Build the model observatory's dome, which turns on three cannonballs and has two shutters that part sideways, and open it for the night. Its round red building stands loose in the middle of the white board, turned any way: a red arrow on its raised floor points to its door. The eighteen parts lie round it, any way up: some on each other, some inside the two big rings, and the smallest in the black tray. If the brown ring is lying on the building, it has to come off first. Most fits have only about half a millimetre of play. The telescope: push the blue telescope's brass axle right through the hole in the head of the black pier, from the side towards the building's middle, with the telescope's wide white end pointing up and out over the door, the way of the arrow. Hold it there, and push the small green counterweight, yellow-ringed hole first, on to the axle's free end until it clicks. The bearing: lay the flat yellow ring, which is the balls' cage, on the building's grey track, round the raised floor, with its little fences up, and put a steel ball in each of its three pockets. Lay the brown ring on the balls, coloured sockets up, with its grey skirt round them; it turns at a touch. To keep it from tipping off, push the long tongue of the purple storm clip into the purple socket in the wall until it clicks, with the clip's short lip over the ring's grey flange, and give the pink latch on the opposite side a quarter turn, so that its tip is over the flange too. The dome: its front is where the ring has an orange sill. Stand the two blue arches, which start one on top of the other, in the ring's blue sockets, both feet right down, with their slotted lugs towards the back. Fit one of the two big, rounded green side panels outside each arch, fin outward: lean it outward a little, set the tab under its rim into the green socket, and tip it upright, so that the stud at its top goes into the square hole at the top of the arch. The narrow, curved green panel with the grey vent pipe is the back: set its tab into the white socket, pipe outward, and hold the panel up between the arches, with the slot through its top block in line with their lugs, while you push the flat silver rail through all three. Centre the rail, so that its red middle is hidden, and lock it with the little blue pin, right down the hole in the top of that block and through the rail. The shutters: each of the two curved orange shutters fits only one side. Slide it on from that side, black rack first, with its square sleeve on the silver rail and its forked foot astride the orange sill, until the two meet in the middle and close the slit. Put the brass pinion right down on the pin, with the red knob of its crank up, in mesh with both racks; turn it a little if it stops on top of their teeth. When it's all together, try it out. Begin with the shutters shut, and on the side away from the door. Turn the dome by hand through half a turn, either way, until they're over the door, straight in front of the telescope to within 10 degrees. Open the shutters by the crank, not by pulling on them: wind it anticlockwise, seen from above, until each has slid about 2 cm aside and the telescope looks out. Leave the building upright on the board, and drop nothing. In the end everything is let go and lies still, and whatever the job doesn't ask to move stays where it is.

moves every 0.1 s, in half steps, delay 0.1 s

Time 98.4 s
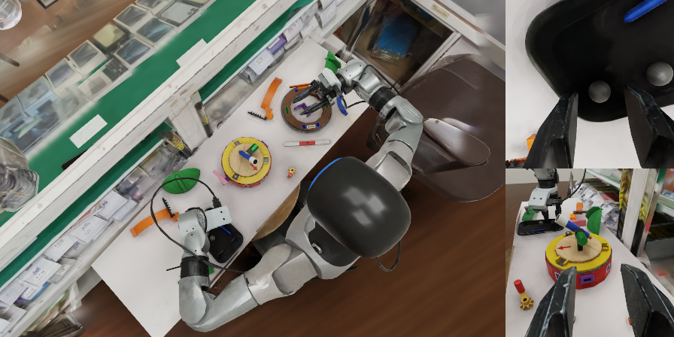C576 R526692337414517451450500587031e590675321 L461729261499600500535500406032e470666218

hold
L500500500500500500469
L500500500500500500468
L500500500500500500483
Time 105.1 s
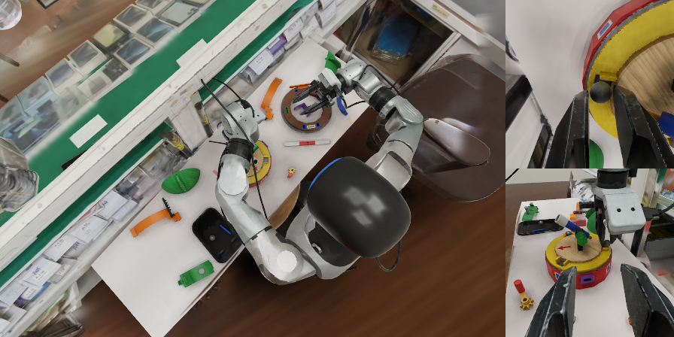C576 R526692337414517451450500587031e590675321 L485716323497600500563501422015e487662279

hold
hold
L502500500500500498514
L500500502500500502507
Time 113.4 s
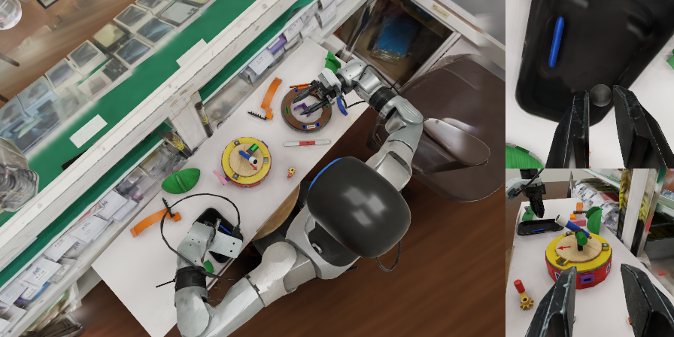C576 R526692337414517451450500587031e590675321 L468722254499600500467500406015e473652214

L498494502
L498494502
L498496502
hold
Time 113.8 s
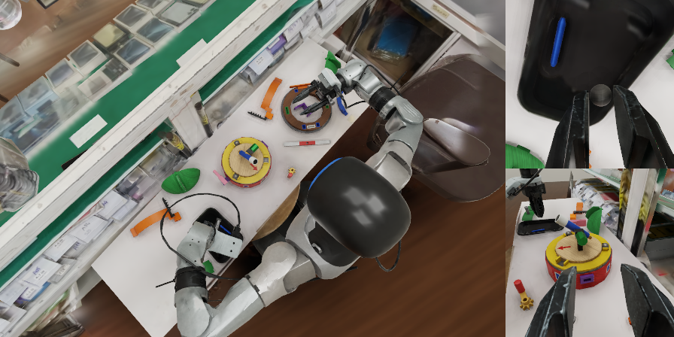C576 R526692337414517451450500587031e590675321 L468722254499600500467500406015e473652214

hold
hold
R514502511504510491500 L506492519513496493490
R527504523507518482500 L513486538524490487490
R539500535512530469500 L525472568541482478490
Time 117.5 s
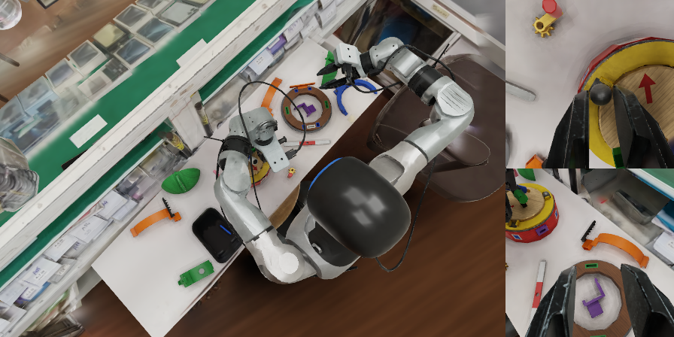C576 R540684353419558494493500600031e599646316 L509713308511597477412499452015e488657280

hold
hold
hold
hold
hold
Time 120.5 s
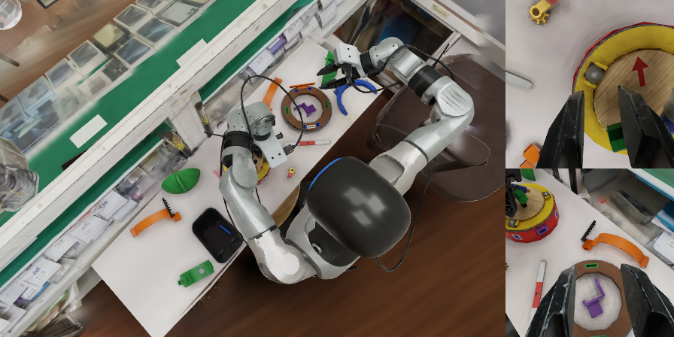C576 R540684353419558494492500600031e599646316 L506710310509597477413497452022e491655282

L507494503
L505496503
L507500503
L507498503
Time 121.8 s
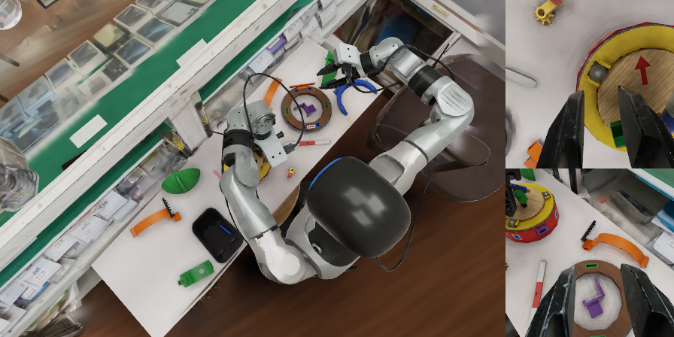C576 R540684353419558494492500600033e599646316 L507710311510597478413498452022e492654282

R498536511533474481505
R488554512540462474500
R485574509536456465500
R494598503525454452500
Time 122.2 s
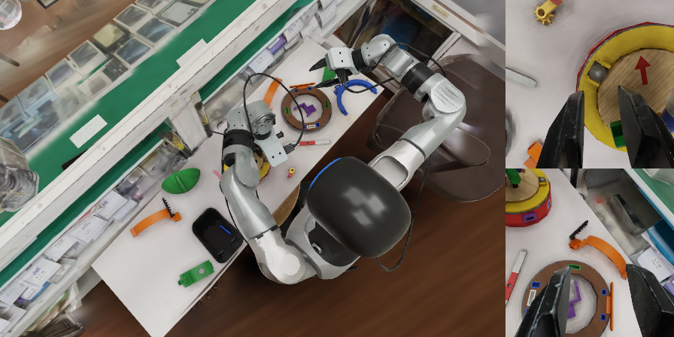C576 R536686355423563493474479594039e596650319 L507710311510597478413498452022e492654282

R493586507525454448500
R490574510527452450500
R492566510525454448500
R492560510527452448500
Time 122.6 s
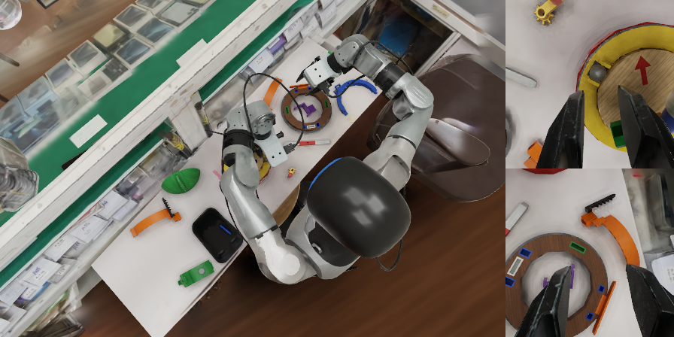C576 R531699355445582484442476577039e586660326 L507710311510597478413498452022e492654282

R492554514527454448500
R492554514529456448500
R495548515527462452500
R497544515526468454500
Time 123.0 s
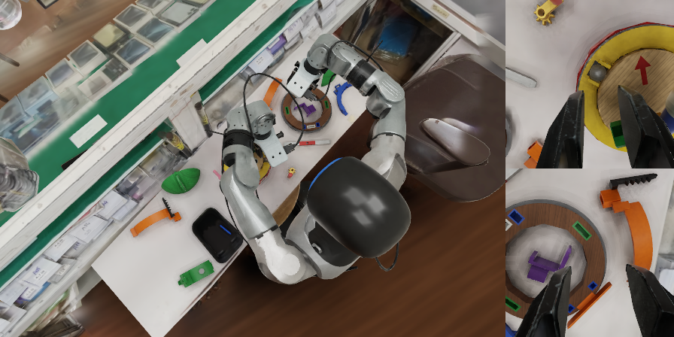C576 R527708357474596487418485555039e573663331 L507710311510597478413498452022e492654282

R499540516523474463500
R499540516522478467500e456492502
R498534513516486479500e470492502
R500530508511492486500
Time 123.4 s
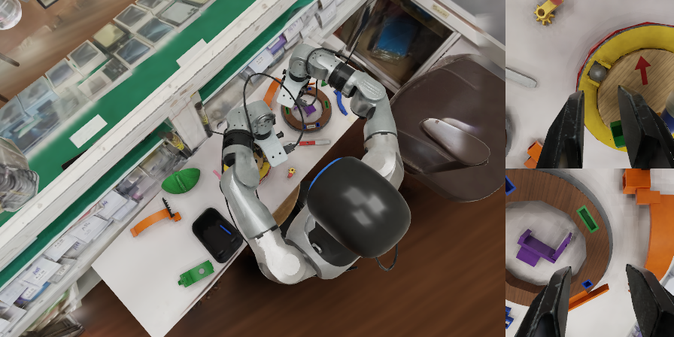C576 R526716359496600497408498540039e565664332 L507710311510597478413498452022e492654282

R500520502505494493500
R499506506504496497500
R499498504
R496496503
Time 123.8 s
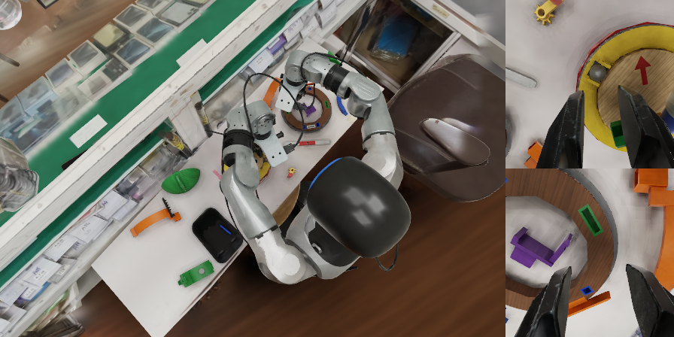C576 R526720359500600498407501538039e562665332 L507710311510597478413498452022e492654282

R496494503
R497494505
R497494505
R498496502
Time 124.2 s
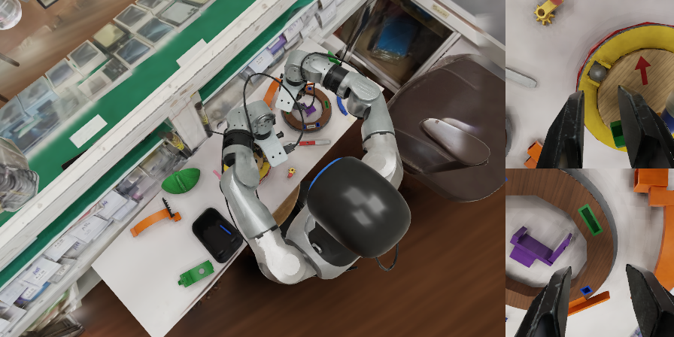C576 R526720359500600499407501537039e562664332 L507710311510597478413498452022e492654282

hold
hold
R500512502502500500500
R498524502504500497500
R498530502
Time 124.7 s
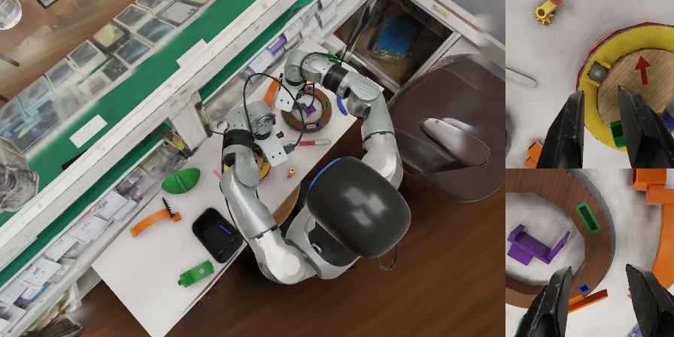C576 R526720359500600500407500536039e562665332 L507710311510597478413498452022e492654282

R502528502
R504524501
R504520499
R504514497
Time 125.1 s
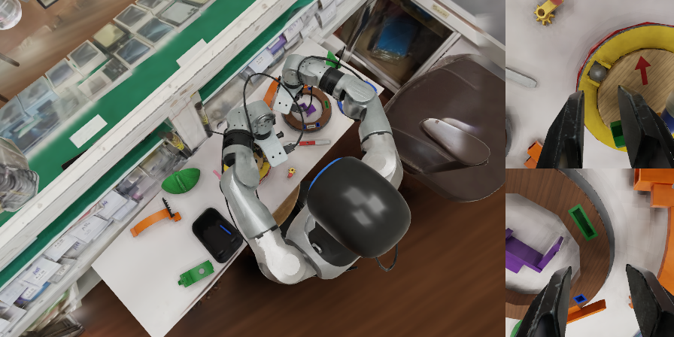C576 R525724360501600501407500537039e560666331 L507710311510597478413498452022e492654282

R504514497
R501516496
R502518498
R504518497
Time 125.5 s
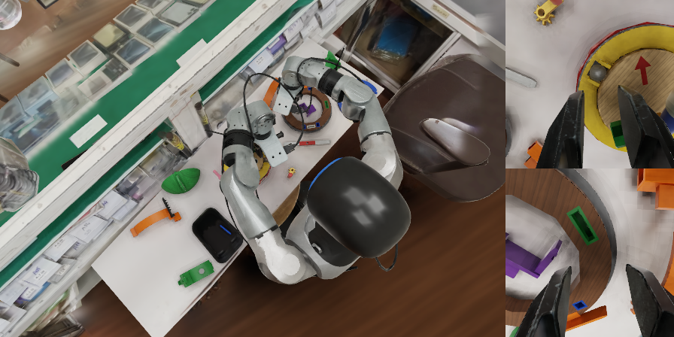C576 R525726360501600501407500537039e559667331 L507710311510597478413498452022e492654282

R504514497
R504508497
R501506496
R501504496
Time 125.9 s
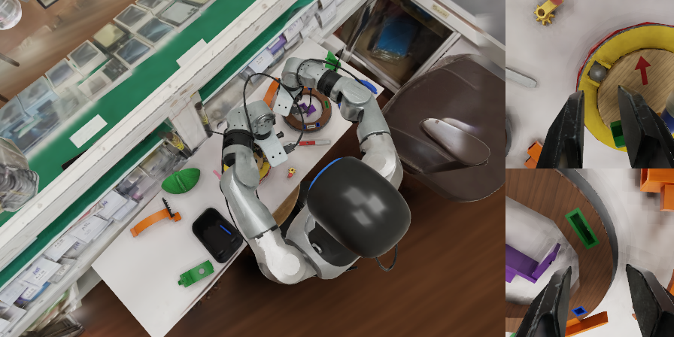C576 R525727360501600501407500537039e559668331 L507710311510597478413498452022e492654282

R501504496
R504506497
R504504497
hold
hold
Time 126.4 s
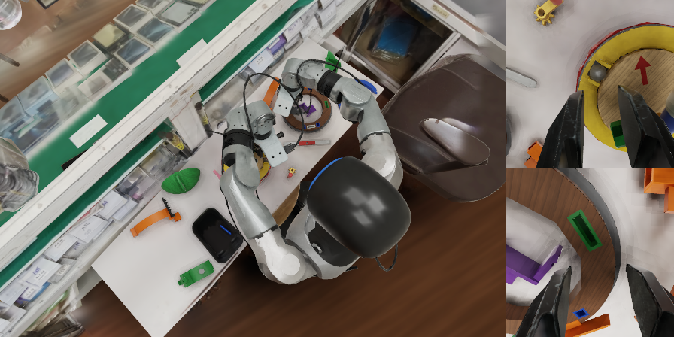C576 R526728360501600501407501537039e559668331 L507710311510597478413498452022e492654282

hold
hold
R500500500500500500460
R500500500500500500460
R500500502500500500475
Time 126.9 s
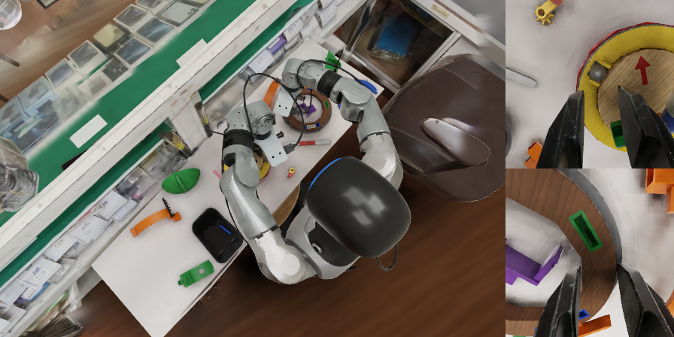C576 R526728360501600501407501537025e559668331 L507710311510597478413498452022e492654282

R500500500500500500476
R500500502500500500476
R498500500500500500476
hold
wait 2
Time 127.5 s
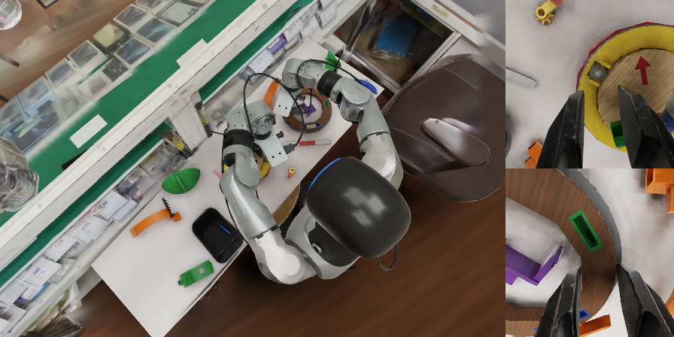C576 R526728360501600501407501537024e559668331 L507710311510597478413498452022e492654282

hold
R500484498
R500470498
R500458498
R496452499
R494466501
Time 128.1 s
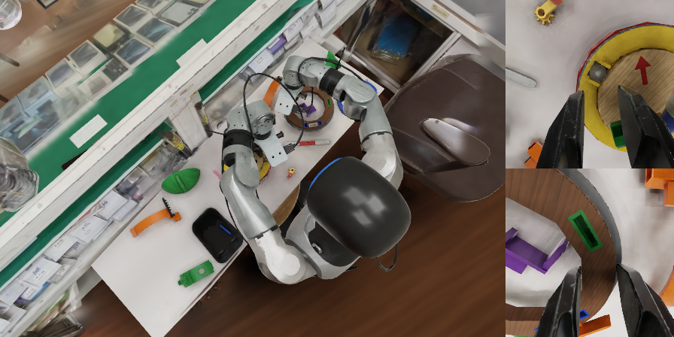C576 R527724360503600501407502537024e560666331 L507710311510597478413498452022e492654282

R494482499
R496492499
R496492501
R496492501
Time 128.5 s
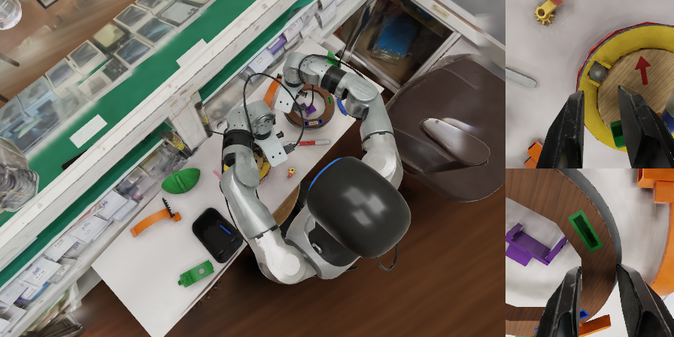C576 R526721360502600501407502537024e561665331 L507710311510597478413498452022e492654282

R496492501
R498494502
R498496500
hold
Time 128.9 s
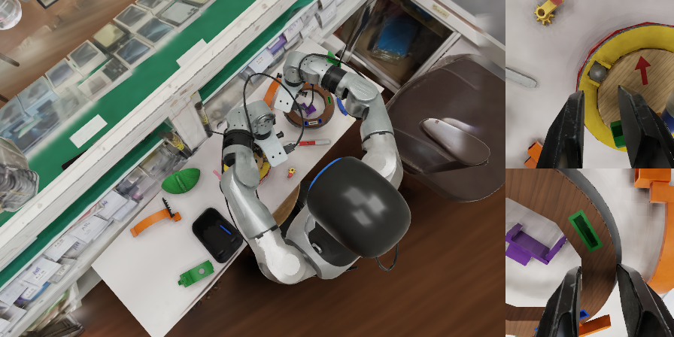C576 R526721360502600501407501537024e561665332 L507710311510597478413498452022e492654282

hold
hold
hold
L510490498500496488500
L520478496497492474500
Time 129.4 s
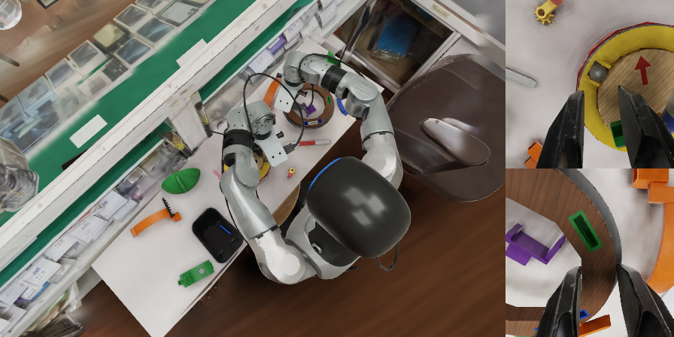C576 R526720360501600501407501537024e561665332 L507710311511597478413499451022e491655282

L537470491495482452500
L547466491495476440500
L547462491495470434500
L549458493495468434500
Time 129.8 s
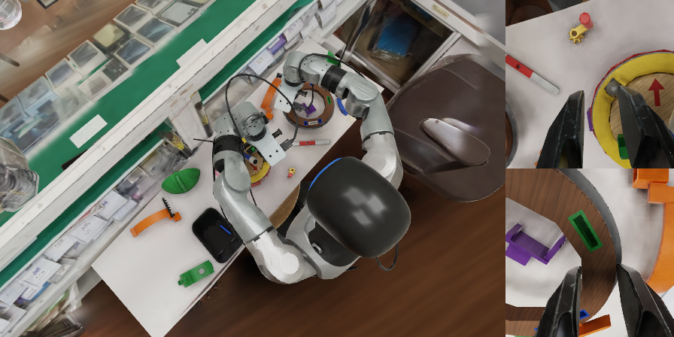C576 R526720360501600501407501537024e561665332 L512706309538590478422519441022e486656279

L540452496495466434500
L532448498495466434500
R490480492498498500490 L519446503497462433500
R481458483496494501490e495470505 L509444504498460435500
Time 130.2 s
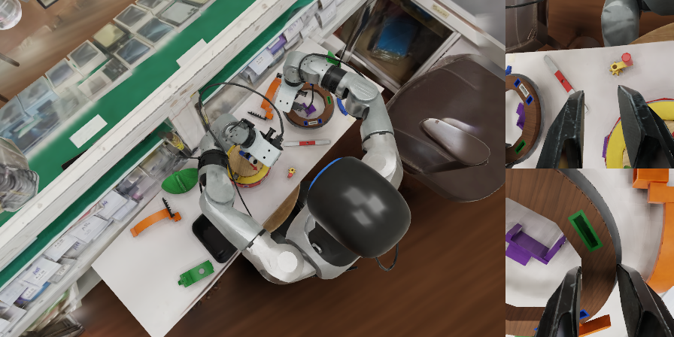C576 R526720360501600501407501537024e561664332 L517699308573567488449542425022e479660272

R456436462490488500490e478460504 L497444505498458437500
R442432440483484497490 L486444503497458440500
R431438426481482496490 L474448501497456442500
R428438424483482495490 L463450499497454443500
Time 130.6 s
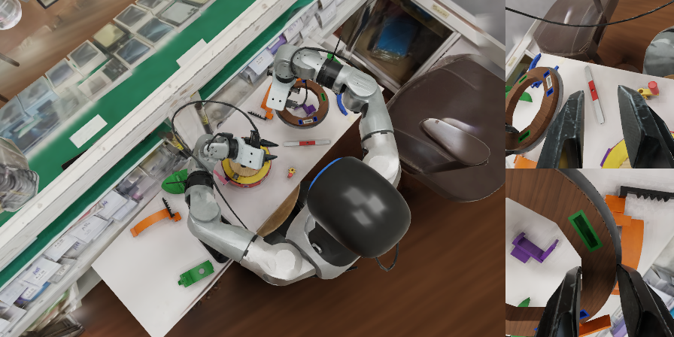C576 R517708353501600496405502530024e557658332 L513692308592538510489550414022e472664262

R424440423487484496490 L448456492498452445500
R426444423489484494490 L438460485498450445500
R426456421493486495490 L426468475496448450500
R426464423497490494490 L417474469497446454500
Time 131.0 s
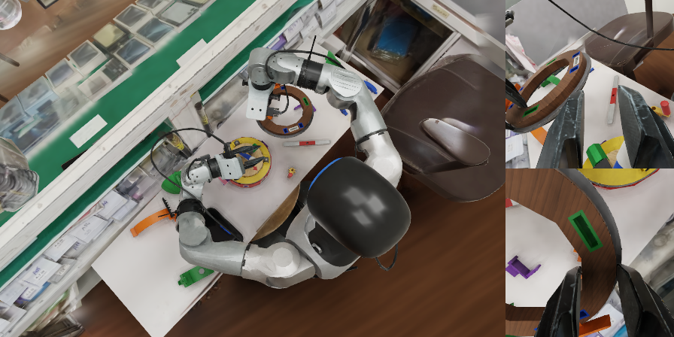C576 R501695339502599490401504516024e545650328 L502687306591510540532543416022e467667249

R426474421502492498490 L410482454496444458500
R423478419506492501490 L406488443494444460500
R431490426511494504490 L409494430492448467500
R436498433513496506490 L414500423489450474500e519490409
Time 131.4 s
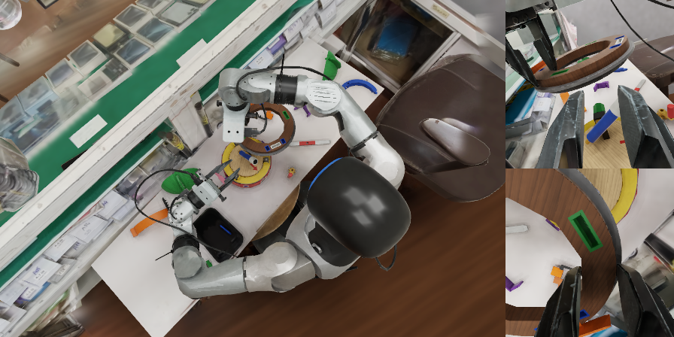C576 R487690323504600492400504507024e533644320 L485687297571494570569526432022e467667232

R451510448513500506490 L422504413486454480500e526480412
R460518459515500505490e470492459 L429502408483458485500
R475522478513502506490e483492473 L445496413482466491500
R485528487507502503490 L459502414477472494500
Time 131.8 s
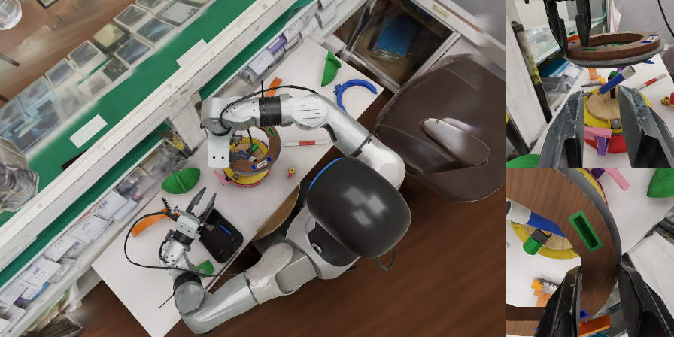C576 R479691312500600499400500503024e526644313 L470689281546497589588510454022e471663217

R496522499 L481508432473482497500
R496512503 L497516443469490498500
R497506507 L513518473473496497500
R499504506 L523520492477500496500
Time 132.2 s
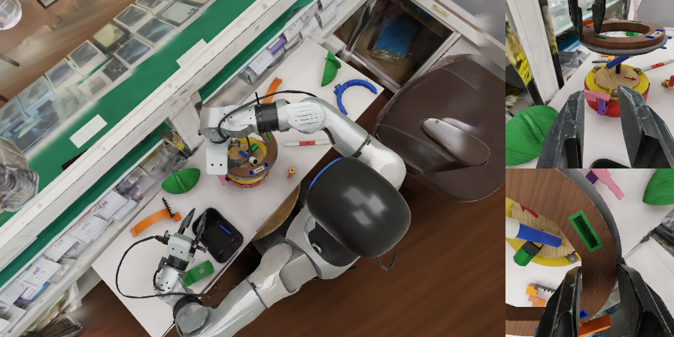C576 R478694310499600500400499503024e525643311 L465690270535511593593504465022e474655211

R499504506 L521514502487502496500
R499504506 L512508500493502497500
R499504504 L506504497
R499502504 L506502497
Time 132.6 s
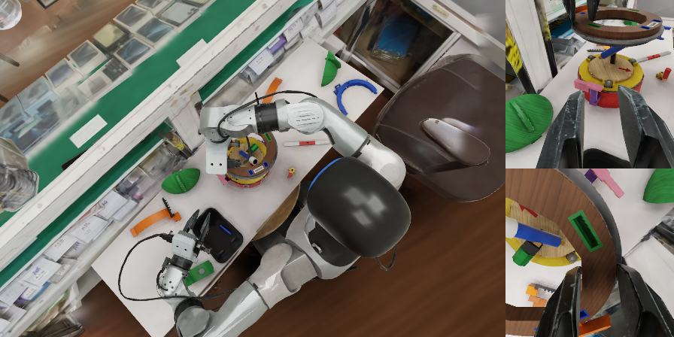C576 R477694311500600501400499504024e525644311 L467692269535517592593500464022e475653210

L506502497
L506502497
L503502495
L501502496
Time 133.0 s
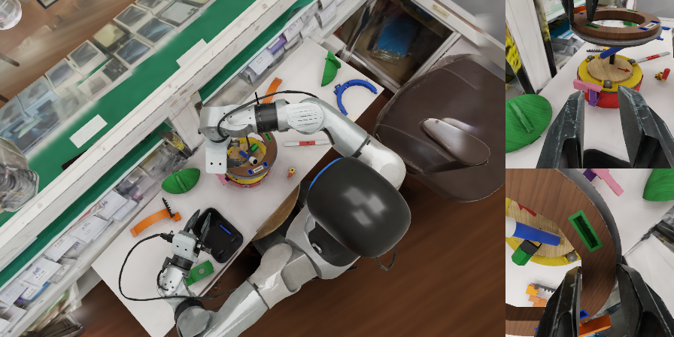C576 R477694311499600501400499505024e524644311 L468692269535517592593500464022e475653210

hold
hold
hold
R500518498
R498538498502502498490
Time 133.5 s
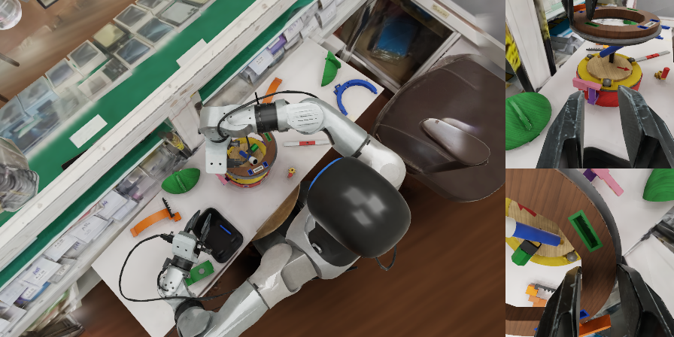C576 R477695311500600501400500504024e524644310 L468692269535517592593499464022e476653210

R498550498
R496546501504504497490
R497528505
R497524505
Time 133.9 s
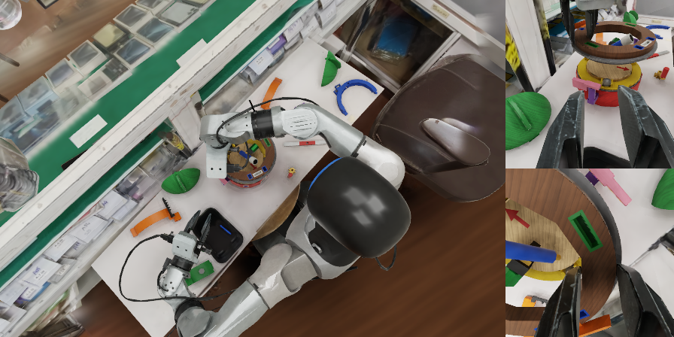C576 R477703310502600501400501505024e523649309 L468692269535517592593499464022e476653210

R499524506
R499526504
R498514502
R498512502
